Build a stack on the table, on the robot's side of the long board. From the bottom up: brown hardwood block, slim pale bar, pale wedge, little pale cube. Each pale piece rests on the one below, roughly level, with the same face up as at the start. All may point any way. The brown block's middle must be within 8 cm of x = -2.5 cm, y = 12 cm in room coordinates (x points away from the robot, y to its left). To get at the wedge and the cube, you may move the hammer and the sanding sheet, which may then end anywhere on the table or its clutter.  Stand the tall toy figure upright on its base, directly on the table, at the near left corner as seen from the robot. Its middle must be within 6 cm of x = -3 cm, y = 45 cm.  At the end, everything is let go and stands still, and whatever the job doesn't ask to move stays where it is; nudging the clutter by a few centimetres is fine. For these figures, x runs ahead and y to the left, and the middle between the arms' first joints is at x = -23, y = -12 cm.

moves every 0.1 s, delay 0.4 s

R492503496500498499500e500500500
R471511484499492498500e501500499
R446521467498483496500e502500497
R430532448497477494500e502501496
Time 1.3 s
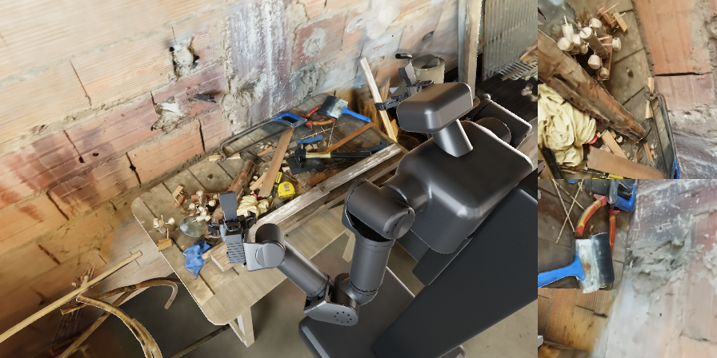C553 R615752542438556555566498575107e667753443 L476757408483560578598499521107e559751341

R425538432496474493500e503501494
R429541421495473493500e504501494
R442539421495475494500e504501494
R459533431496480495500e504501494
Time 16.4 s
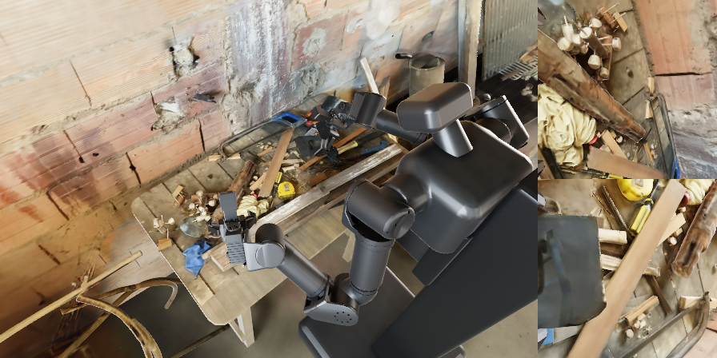C553 R552782509438577482470498595099e659736479 L476757408483560578598499521107e559751341

R549492546502498500490e521484512
R539493535e515487509
R524495521501500500490e509492505
R509497509e503497502
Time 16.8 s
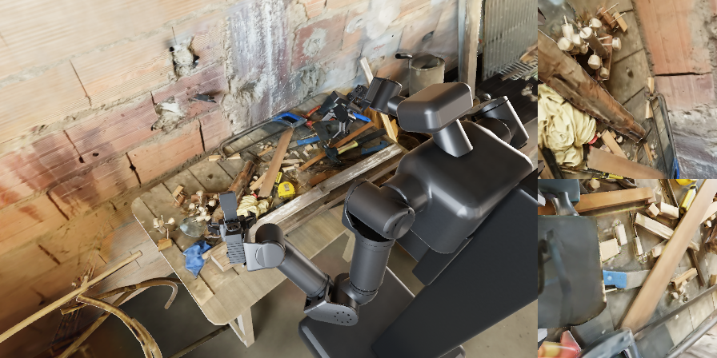C553 R571782529439576479465497594099e668730484 L476757408483560578598499521107e559751341

R501499503
R500499501
hold
hold
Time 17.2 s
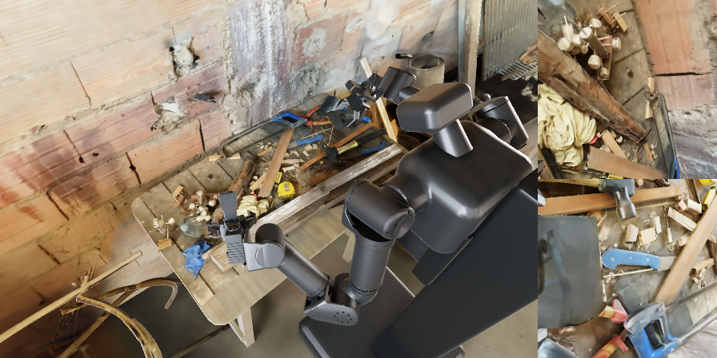C553 R582780538440577479464496593099e673727487 L476757408483560578598499521107e559751341

hold
R500515500
R500530500
R500538498
R500529497
R500519498
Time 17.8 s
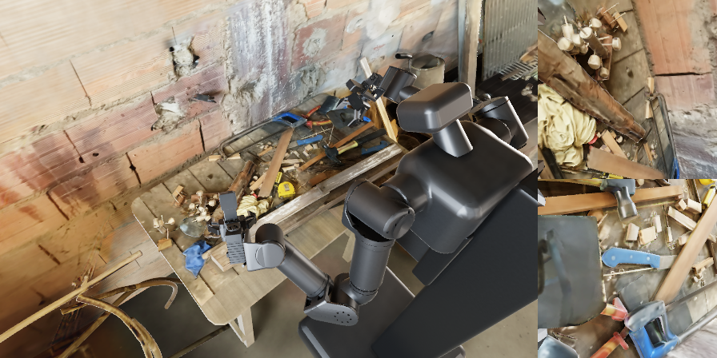C553 R581783539439577480464495593099e671727487 L476757408483560578598499521107e559751341

R500510500
R500507500
R501507499500500499514
R501506498500500499508
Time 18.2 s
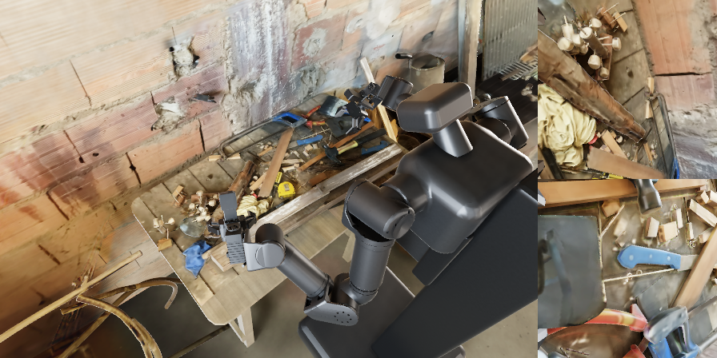C553 R582792538439577480464496593099e669729486 L476757408483560578598499521107e559751341

R502491498499500499506
R501475498
R500463501
R501463501
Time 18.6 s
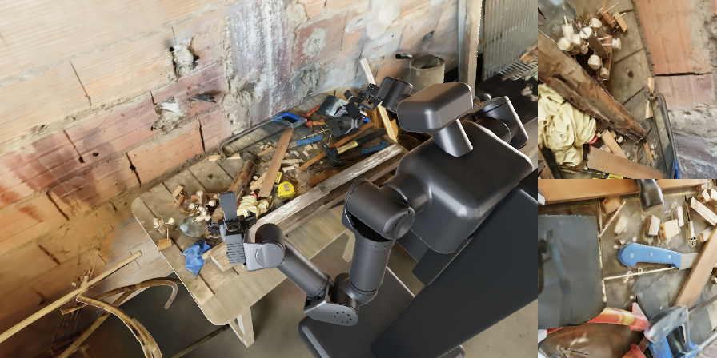C553 R581793539439576480463495593105e668729486 L476757408483560578598499521107e559751341

R501478501
R500493501
hold
hold
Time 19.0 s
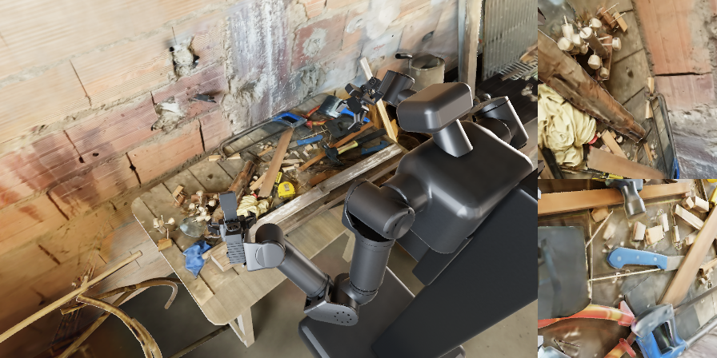C553 R582780538439576479464497593107e672727487 L476757408483560578598499521107e559751341

L501500503e499500501
L503499512501504501500e497501504
L507497526502508502500e494502509
L511496539503512503500e490502513
L516494550503516504500e487502517
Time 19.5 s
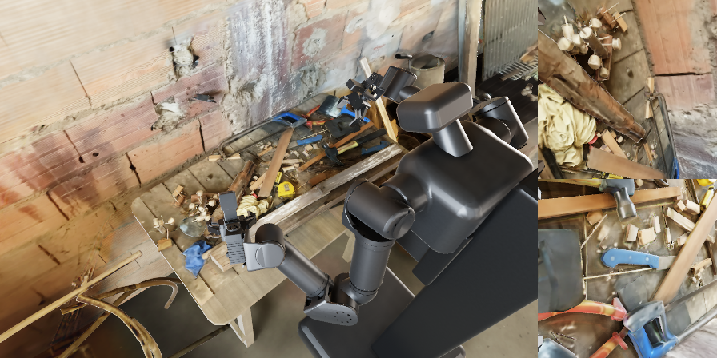C553 R582779538439576479464497593107e673726487 L476757408483560578598499521107e558751341

L522491559504519505500e485502522
L528488566505521506500e483501525
L535485571505524508500e481500528
L544483573505527510500e480498531
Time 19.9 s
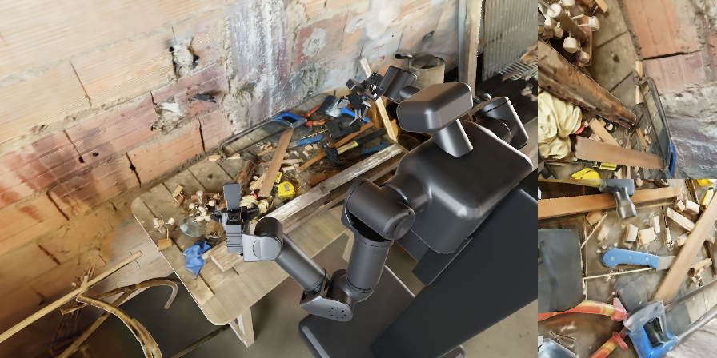C553 R582779538439576479464497593107e673726487 L480756422494557582600503505107e555752346

L551482573505529511500e479496533
L558482570504531513500e477494534
L565482565504532515500e477491535
L570485557504533516500e478489535
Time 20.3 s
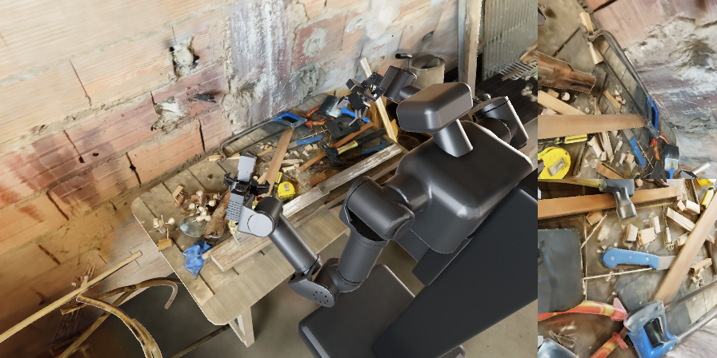C553 R582779538439576479464497593107e673726487 L494750450516552584595515472107e548751356

L573490548503534518500e478487535
L572496539502534520500e478484535
L569502528501533521500e478482533
L564510518500532521500e479480531
